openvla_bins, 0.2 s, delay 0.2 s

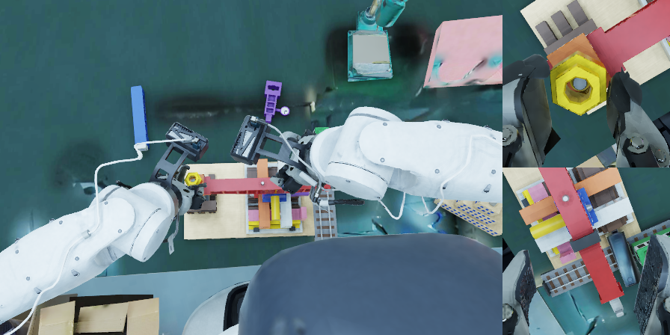R 55 -8 774, -38 4 93, 37 -91 19, 62. L -117 30 852, 23 -20 95, 88 46 -12, 31. Camera 1050, 0 -26 -97

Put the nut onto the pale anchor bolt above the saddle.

128 128 128 128 128 128 133 129 129 132 128 128 128 52
